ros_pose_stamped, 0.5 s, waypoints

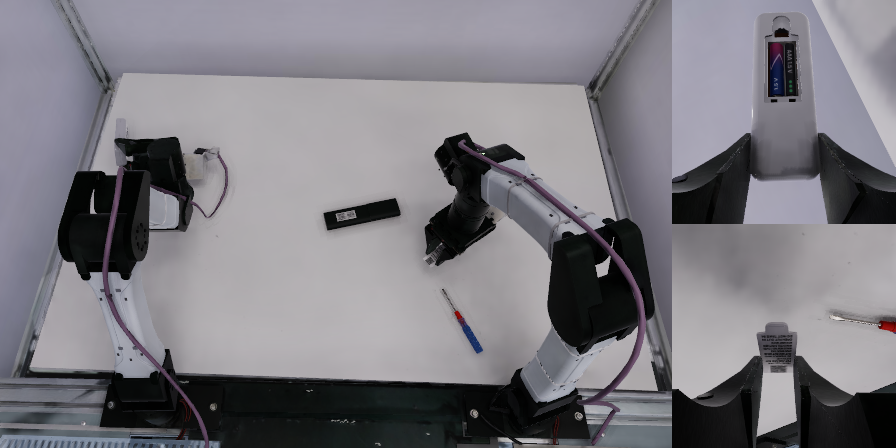R 270 -169 72, 2 1 -100, -80 -60 -2, 24. L 479 450 80, 76 59 -28, -42 12 -90, 46. Camera -163 6 945, 49 1 -87, 2 -100 0
right_pose: {position: {x: 0.2697, y: -0.1689, z: 0.0715}, orientation: {x: -0.895, y: 0.446, z: -0.005, w: 0.011}}
right_gripper: {position: 0.0239}
left_pose: {position: {x: 0.4789, y: 0.4503, z: 0.0800}, orientation: {x: -0.642, y: 0.475, z: -0.163, w: 0.579}}
left_gripper: {position: 0.0464}

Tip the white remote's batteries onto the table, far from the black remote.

right_pose: {position: {x: 0.2696, y: -0.1687, z: 0.0715}, orientation: {x: -0.895, y: 0.446, z: -0.004, w: 0.011}}
right_gripper: {position: 0.0118}
left_pose: {position: {x: 0.4733, y: 0.4485, z: 0.0701}, orientation: {x: -0.614, y: 0.551, z: -0.096, w: 0.558}}
left_gripper: {position: 0.0306}
